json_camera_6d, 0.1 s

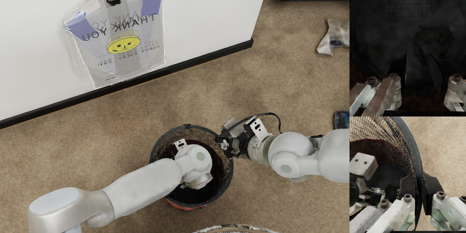R 126 68 1025, -43 -5 90, 76 -55 34, 7. L 51 221 1164, 2 35 94, 90 -40 14, 29. Camera 1215, 0 -39 -92
{"right": {"position": [0.126, 0.068, 1.025], "rotation": [-0.483, -0.832, -0.274, 0.762, -0.553, 0.337], "gripper": 0.007}, "left": {"position": [0.051, 0.221, 1.164], "rotation": [-0.427, -0.844, 0.324, 0.904, -0.405, 0.137], "gripper": 0.029}}

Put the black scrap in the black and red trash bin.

{"right": {"position": [0.126, 0.068, 1.025], "rotation": [-0.482, -0.832, -0.275, 0.763, -0.553, 0.335], "gripper": 0.000}, "left": {"position": [0.052, 0.207, 1.129], "rotation": [-0.425, -0.846, 0.323, 0.905, -0.405, 0.130], "gripper": 0.031}}
